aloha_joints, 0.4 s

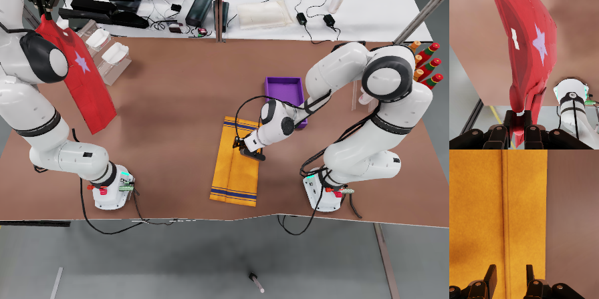R joints -9 25 61 -146 -131 173 4, 161 -96 71, 7 49 -87, 12 86 49, 36. L joints -8 16 9 -58 17 47 19, 461 611 555, -46 23 -86, -18 -97 -16, 11. Camera -245 -20 1088, 36 -1 -93, 1 -100 1
[-0.134, 0.280, 0.150, -1.008, 0.293, 0.820, 0.328, 0.13, -0.164, 0.432, 1.065, -2.554, -2.293, 3.027, 0.077, 0.42]

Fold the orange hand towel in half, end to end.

[-0.134, 0.280, 0.150, -1.008, 0.293, 0.820, 0.328, 0.01, -0.155, 0.389, 1.052, -2.568, -2.285, 3.050, 0.105, 0.42]
